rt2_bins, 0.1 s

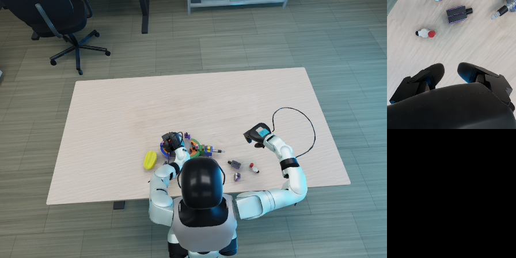R 299 -247 174, 0 1 -100, 70 71 0, 19, tips -11 69 125, -10 95 123, -47 42 56. L 365 177 86, 14 85 -51, 99 -16 0, 18, tips 10 67 125, 10 92 128, 46 40 54. Camera -112 27 1105, 47 -1 -88, -5 -100 -2

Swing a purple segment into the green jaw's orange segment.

0 128 128 128 128 128 128 188 128 128 128 128 128 128 128 128 128 128 128 128 128 128 128 188 128 128 128 128 128 128 128 128 128
